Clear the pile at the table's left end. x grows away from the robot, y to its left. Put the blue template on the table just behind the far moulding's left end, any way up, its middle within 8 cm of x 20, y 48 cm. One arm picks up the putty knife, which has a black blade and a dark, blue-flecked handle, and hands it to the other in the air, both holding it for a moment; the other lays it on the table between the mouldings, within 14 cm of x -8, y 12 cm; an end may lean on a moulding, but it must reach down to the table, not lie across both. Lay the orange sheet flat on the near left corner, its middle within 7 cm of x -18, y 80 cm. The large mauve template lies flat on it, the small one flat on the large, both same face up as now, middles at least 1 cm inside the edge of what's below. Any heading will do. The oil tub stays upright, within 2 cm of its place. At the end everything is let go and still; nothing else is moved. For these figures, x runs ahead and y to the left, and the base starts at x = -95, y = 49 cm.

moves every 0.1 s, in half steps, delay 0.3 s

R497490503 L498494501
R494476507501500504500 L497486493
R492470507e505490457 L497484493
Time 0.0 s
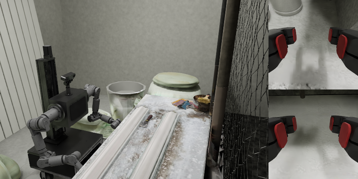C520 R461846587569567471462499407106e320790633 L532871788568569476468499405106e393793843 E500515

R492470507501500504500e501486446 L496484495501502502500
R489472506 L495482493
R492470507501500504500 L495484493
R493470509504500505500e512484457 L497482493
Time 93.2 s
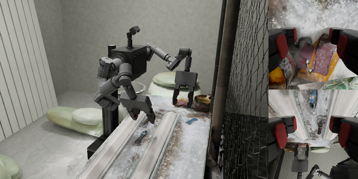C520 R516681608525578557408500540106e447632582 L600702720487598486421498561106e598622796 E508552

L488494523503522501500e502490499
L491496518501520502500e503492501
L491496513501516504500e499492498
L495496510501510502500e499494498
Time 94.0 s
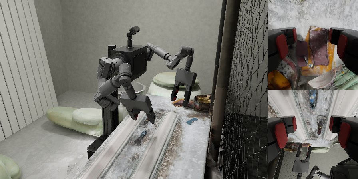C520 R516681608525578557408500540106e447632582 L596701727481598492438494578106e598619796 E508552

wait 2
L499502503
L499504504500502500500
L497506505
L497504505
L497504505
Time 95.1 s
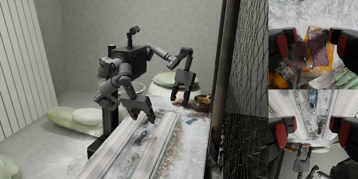C520 R516681608525578557408500540106e447632582 L595702728481598492439495579106e599621797 E508552

L499504503
L500506500
L500504500
L500504500
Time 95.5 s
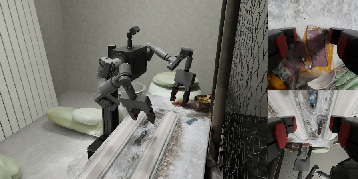C520 R516681608525578557408500540106e447632582 L595703730480598494438493579106e599622797 E508552

L500504500
L500504500
hold
L500502500
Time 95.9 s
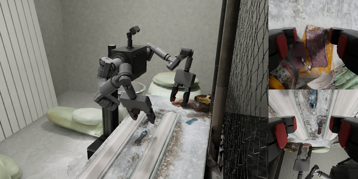C520 R516681608525578557408500540106e447632582 L594704729480598493439493579106e598622797 E508552

L499502498
L500502500
L500502500
L500502500
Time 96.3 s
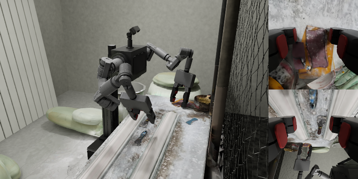C520 R516681608525578557408500540106e447632582 L594705729480598493439493579106e598623797 E508552

L500502500
hold
hold
L500498500
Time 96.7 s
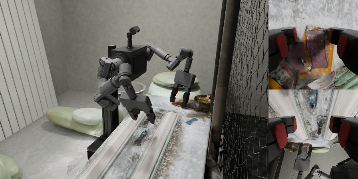C520 R516681608525578557408500540106e447632582 L594705729480598493439493579106e598623797 E508552

L500496500
L501494502
L501496502
hold
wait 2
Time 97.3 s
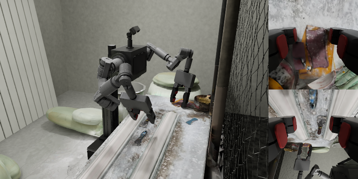C520 R516681608525578557408500540106e447632582 L595705730481598494439493579106e599623798 E508552

L504500505
L509502510
L511502515
L511500515
L512500517
L512500519
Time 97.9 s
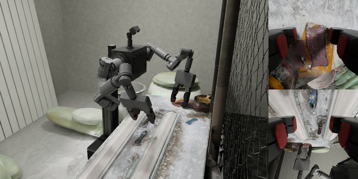C520 R516681608525578557408500540106e447632582 L596705731481598493439494579106e599623799 E508552

L512500519
L512500519
L512498517
L512500517
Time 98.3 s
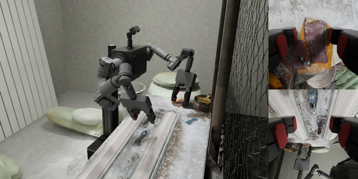C520 R516681608525578557408500540106e447632582 L598705735481598493440493579106e601624802 E508552

L508500512
L504500507
L504500505e494510495
L504500505e494510495
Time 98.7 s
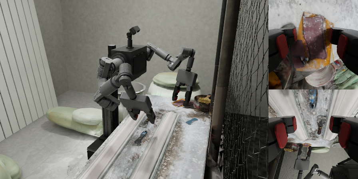C520 R516681608525578557408500540106e447632582 L600705738481598493439493579106e602625804 E508552

L504500507
L500490500
L496484495
L496488499
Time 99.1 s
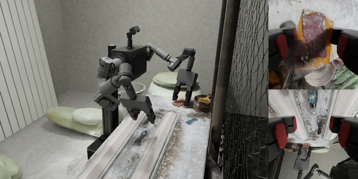C520 R516681608525578557408500540106e447632582 L601705739480598493439493579106e602626804 E508552

L492494502
L493496504
L493498504
L493498504
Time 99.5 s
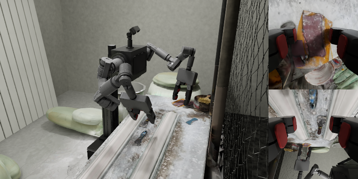C520 R516681608525578557408500540106e447632582 L600703739481598494439493579106e601625804 E508552

L493498504
L493498504
L493498504e494512495
L493498504e494512495
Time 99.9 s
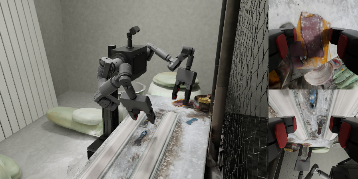C520 R516681608525578557408500540106e447632582 L599703740481598493439493579106e601626804 E508552

L493498504
L493498504
L495498504
hold
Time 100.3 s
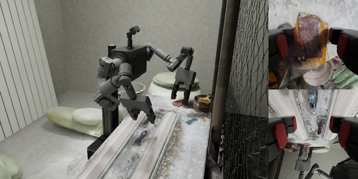C520 R516681608525578557408500540106e447632582 L598702741481598494439493579106e601628804 E508552

hold
hold
hold
L502502499
